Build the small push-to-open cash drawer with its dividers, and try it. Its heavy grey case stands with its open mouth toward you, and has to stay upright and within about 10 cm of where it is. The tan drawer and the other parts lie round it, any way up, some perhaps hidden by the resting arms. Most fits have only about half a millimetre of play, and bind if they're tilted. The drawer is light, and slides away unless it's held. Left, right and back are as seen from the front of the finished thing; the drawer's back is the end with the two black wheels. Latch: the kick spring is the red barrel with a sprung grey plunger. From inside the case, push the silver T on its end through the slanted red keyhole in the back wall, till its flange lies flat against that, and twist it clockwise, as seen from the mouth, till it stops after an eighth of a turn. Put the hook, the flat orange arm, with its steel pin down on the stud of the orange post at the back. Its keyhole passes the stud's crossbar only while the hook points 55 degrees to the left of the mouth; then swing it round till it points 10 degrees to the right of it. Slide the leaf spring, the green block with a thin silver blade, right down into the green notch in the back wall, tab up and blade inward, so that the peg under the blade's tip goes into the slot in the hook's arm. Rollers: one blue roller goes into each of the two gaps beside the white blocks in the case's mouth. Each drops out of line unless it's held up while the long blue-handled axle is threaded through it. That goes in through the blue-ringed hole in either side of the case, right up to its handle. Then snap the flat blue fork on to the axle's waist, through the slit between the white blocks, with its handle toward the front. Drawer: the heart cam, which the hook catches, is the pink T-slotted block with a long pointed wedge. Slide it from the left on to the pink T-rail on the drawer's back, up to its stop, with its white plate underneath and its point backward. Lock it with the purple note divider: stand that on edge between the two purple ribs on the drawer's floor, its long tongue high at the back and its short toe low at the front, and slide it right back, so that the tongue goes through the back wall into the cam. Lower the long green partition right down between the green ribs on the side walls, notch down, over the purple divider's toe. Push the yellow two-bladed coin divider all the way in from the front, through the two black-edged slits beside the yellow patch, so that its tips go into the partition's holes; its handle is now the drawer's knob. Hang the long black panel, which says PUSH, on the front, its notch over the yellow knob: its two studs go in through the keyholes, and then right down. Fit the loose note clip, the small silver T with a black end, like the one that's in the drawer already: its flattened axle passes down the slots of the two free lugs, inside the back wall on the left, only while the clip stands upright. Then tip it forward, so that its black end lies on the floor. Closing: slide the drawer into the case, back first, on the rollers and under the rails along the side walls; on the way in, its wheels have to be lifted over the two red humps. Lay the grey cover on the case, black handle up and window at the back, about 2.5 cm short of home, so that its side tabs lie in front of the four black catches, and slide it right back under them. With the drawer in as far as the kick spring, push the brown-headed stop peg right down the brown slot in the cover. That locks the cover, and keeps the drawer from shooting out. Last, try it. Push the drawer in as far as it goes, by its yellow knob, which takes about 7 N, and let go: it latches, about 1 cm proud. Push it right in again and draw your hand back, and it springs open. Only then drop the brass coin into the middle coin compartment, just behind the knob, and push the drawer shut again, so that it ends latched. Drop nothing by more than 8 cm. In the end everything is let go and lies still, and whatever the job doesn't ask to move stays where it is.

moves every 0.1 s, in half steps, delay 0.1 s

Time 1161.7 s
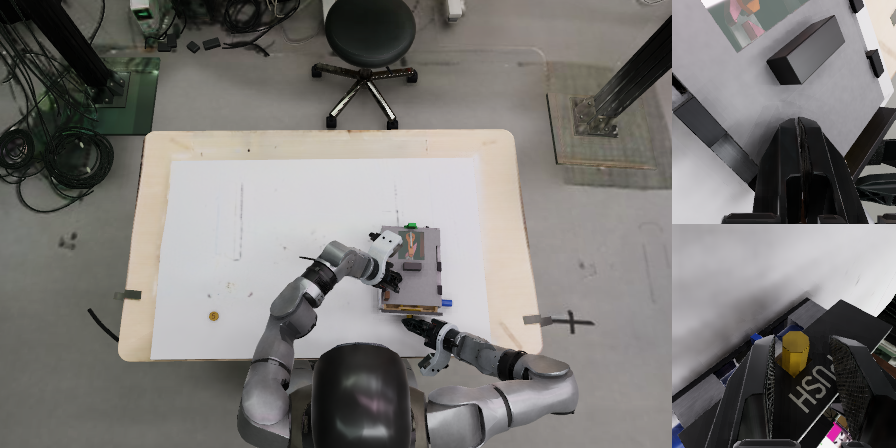C572 R543770283435564540430428501029e589698250 L541762305565576495563443447000e484709279

R504504490 L488518493498500508500
R502504492 L486518493496498508500
R502502494 L484520493496498508500
L486518493496498508500
L486520493496498506500
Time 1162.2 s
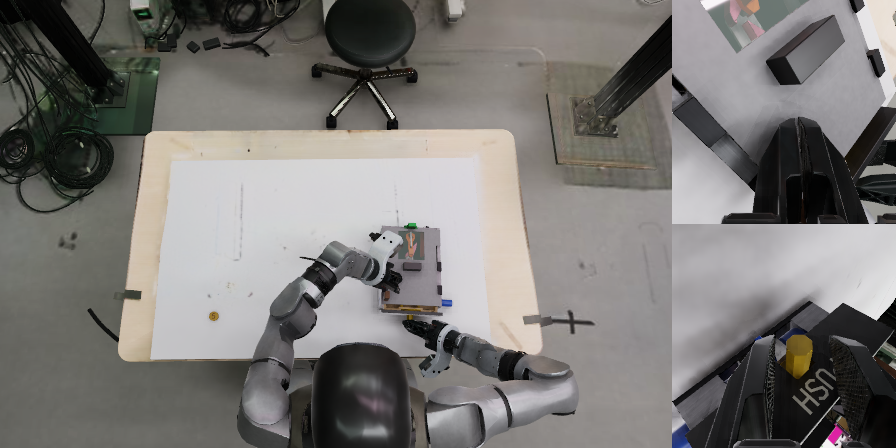C572 R544770282435565539430429501029e589698250 L541762305564576496563444447000e484709279

L486520493496500506500
R502500502 L486518493496500506500
R502500506500502500500 L484520493496500508500
R502500506 L486518493496500508500
R502498508 L486518493496498508500
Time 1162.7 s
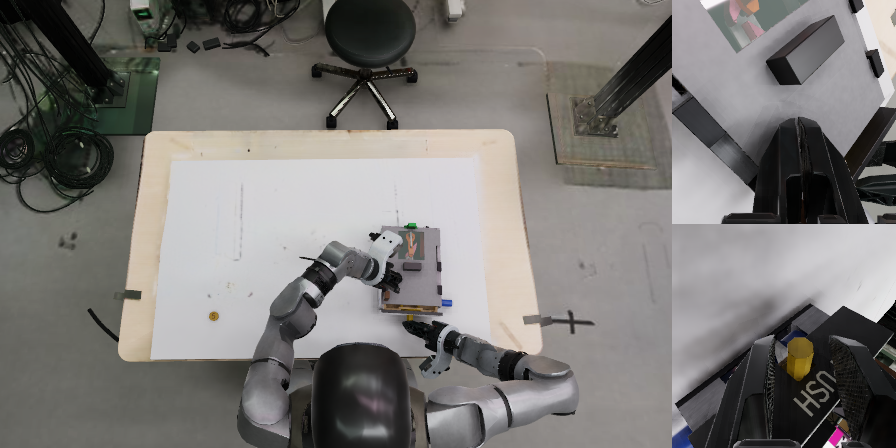C572 R544770281435565538430429502029e589698250 L541762305565576496563443447000e484709279

R502498508 L486518493496500508500
R502498508 L486518493498500508500
R502498508 L484520493496498508500
R502498508 L486518493496500508500
R502498508 L486518493496498508500
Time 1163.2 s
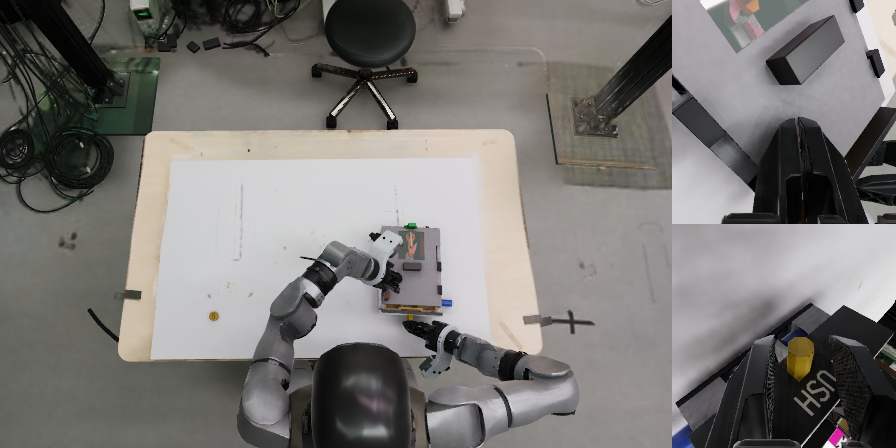C572 R544770282435565539430429502029e589698250 L541762305565576496563444447000e484709279

R502498508 L484520493496498508500
R502498508 L486518493498500506500
R500498506 L484518493496500506500
R500498504 L486518493496500506500
L486520493496498508500
